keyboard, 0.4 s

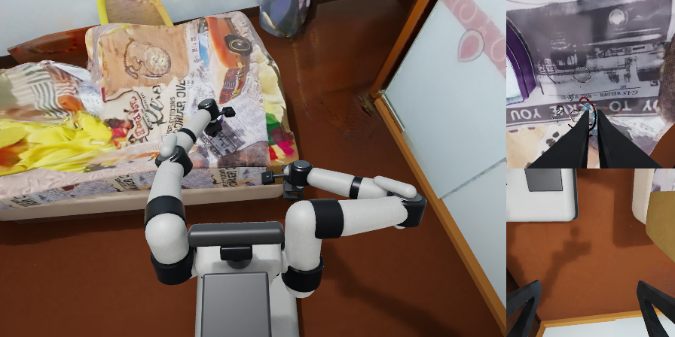R 142 1053 454, 0 100 -4, -1 4 100, 89. L -162 1100 723, 9 100 -2, 49 -6 -87, 7. Camera 1171, 0 89 46, 100 0 0

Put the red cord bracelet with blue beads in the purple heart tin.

L> a5 r7 w36 i11 e10 j5 x6
